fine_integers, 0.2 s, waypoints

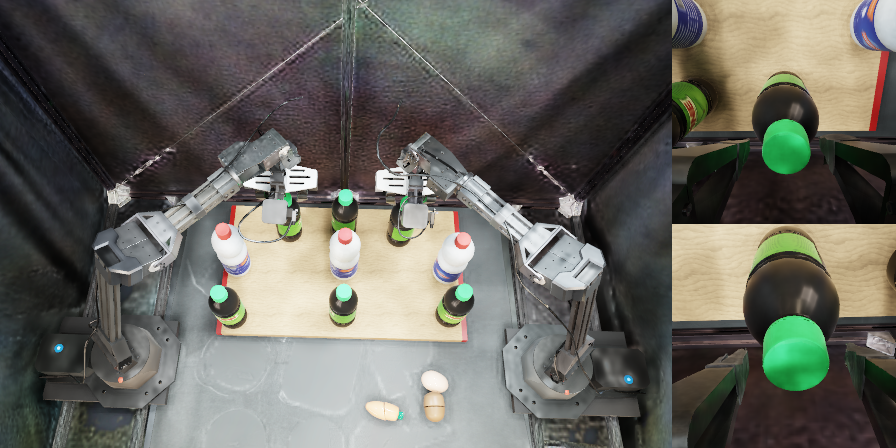R 324 -139 200, 0 0 -100, 0 100 0, 50. L 326 130 199, -1 1 -100, 0 100 1, 49. Camera -212 6 1238, 42 1 -91, 2 -100 0
32391,-13869,20018,-2,-31413,-3,4987,32616,13015,19893,-66,-31285,-159,4939

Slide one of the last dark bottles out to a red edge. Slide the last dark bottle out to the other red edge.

32408,-13863,19998,62,-31442,-44,4624,32734,13080,19849,161,-31239,-211,4573
